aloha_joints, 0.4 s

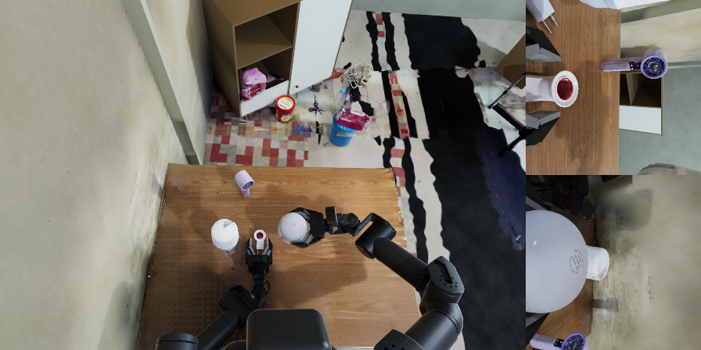R joints -55 -50 84 -86 -56 -19 49, 418 -47 187, -5 98 -20, 100 5 0, 94. L joints 4 17 -45 -95 17 -2 46, 415 55 30, 96 2 -29, 2 -100 0, 59. Camera 74 48 1305, 44 0 -90, 2 -100 1
[0.074, 0.298, -0.789, -1.650, 0.303, -0.028, 0.802, 0.56, -0.964, -0.870, 1.472, -1.501, -0.982, -0.327, 0.855, 0.88]

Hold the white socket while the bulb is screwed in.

[0.055, 0.288, -0.795, -1.602, 0.304, -0.052, 0.788, 0.19, -0.964, -0.870, 1.472, -1.501, -0.982, -0.327, 0.855, 0.50]
